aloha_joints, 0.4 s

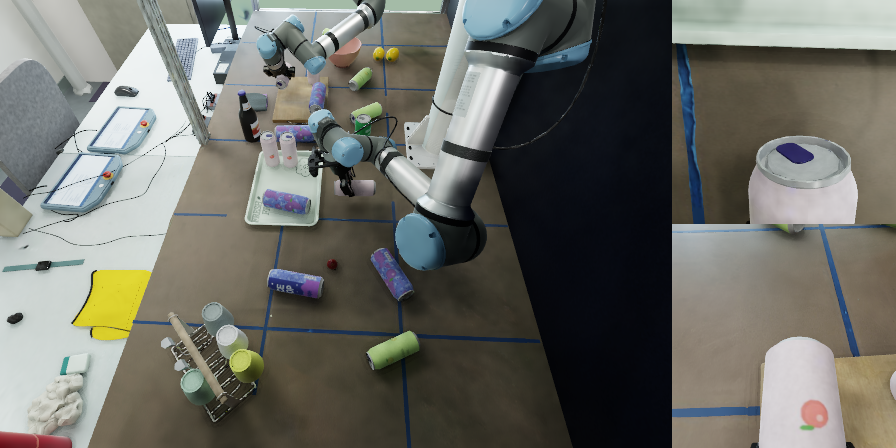R joints 48 -35 58 -109 96 135, 675 -344 86, -3 -60 -80, -100 5 0, 58. L joints -39 -108 -104 -88 -131 -58, 356 306 68, -31 -1 -95, 3 -100 0, 58. Camera 379 1110 1009, 2 -57 -82, -100 -3 -1
[-0.675, -1.882, -1.811, -1.532, -2.295, -1.009, 0.66, 0.841, -0.604, 1.005, -1.901, 1.672, 2.360, 0.66]

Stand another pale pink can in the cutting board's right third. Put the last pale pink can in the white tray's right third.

[-0.690, -1.879, -1.851, -1.488, -2.303, -0.995, 0.20, 0.852, -0.608, 1.047, -1.938, 1.671, 2.348, 0.20]
